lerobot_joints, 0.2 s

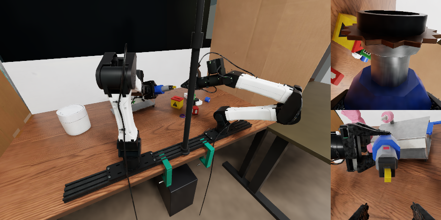R joints 22 24 31 -26 -15 15, 205 -117 264, 75 58 -33, 49 -81 -32, 37. L joints -24 86 43 20 32 -98, 346 -5 205, 49 -80 -34, 46 -9 88, 54. Camera -386 284 528, 77 -37 -51, -43 -90 0
{"right_j1.pos": 22.4, "right_j2.pos": 23.9, "right_j3.pos": 30.7, "right_j4.pos": -25.8, "right_j5.pos": -14.7, "right_j6.pos": 14.9, "right_grip.pos": 39, "left_j1.pos": -24.4, "left_j2.pos": 85.5, "left_j3.pos": 43.0, "left_j4.pos": 19.9, "left_j5.pos": 32.3, "left_j6.pos": -98.3, "left_grip.pos": 57}

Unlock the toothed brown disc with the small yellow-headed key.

{"right_j1.pos": 25.1, "right_j2.pos": 28.4, "right_j3.pos": 29.6, "right_j4.pos": -19.1, "right_j5.pos": -12.5, "right_j6.pos": 16.9, "right_grip.pos": 37, "left_j1.pos": -24.4, "left_j2.pos": 85.5, "left_j3.pos": 43.0, "left_j4.pos": 19.9, "left_j5.pos": 32.3, "left_j6.pos": -98.3, "left_grip.pos": 44}
